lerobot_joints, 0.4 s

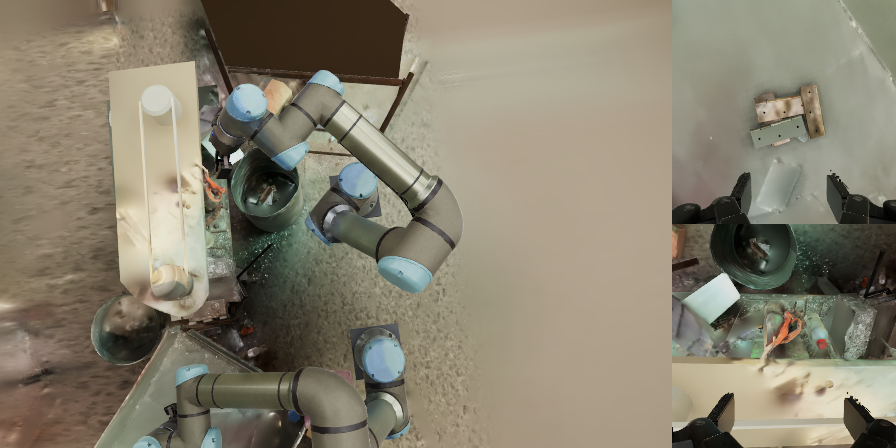R joints 44 -126 111 -94 -70 -42, 375 -321 891, 45 4 -89, -1 100 4, 88. L joints 88 -72 99 -117 -90 160, 583 370 609, 0 -1 -100, 32 -95 1, 63. Camera 112 84 2060, -2 -16 -99, -99 13 0
{"right_j1.pos": 44.1, "right_j2.pos": -125.9, "right_j3.pos": 111.5, "right_j4.pos": -94.4, "right_j5.pos": -69.7, "right_j6.pos": -41.6, "right_grip.pos": 100, "left_j1.pos": 87.9, "left_j2.pos": -71.6, "left_j3.pos": 99.1, "left_j4.pos": -117.4, "left_j5.pos": -90.4, "left_j6.pos": 159.6, "left_grip.pos": 72}

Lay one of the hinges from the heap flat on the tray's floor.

{"right_j1.pos": 44.1, "right_j2.pos": -125.9, "right_j3.pos": 111.5, "right_j4.pos": -94.4, "right_j5.pos": -69.7, "right_j6.pos": -41.6, "right_grip.pos": 100, "left_j1.pos": 90.7, "left_j2.pos": -63.7, "left_j3.pos": 98.6, "left_j4.pos": -125.1, "left_j5.pos": -92.6, "left_j6.pos": 146.7, "left_grip.pos": 95}
